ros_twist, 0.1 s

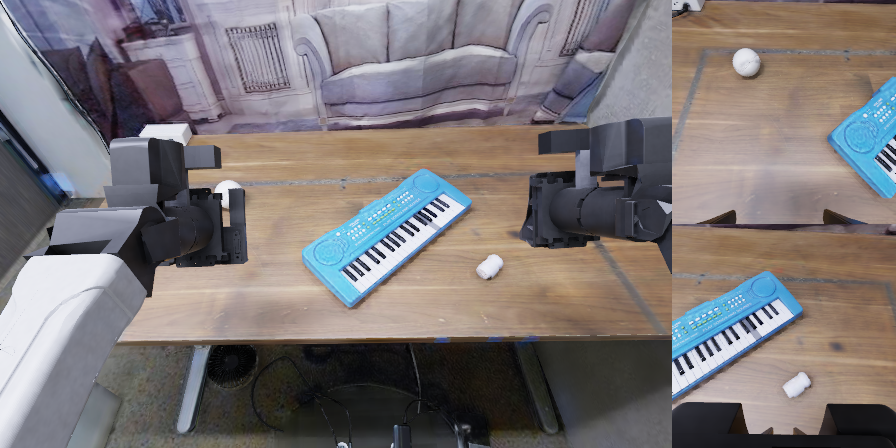R 353 -233 220, 74 3 -67, 4 -100 0, 17. L 334 253 226, 73 2 -68, 2 -100 -1, 74. Camera 0 63 634, 69 1 -73, -1 -100 -3

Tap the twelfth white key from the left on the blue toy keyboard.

right_twist: {linear: {x: 0.103, y: 0.072, z: -0.077}, angular: {x: -0.03, y: 0.13, z: 0.30}}
right_gripper: {position: 0.000}
left_twist: {linear: {x: 0.000, y: 0.000, z: 0.000}, angular: {x: 0.00, y: 0.00, z: 0.00}}
left_gripper: {position: 0.074}
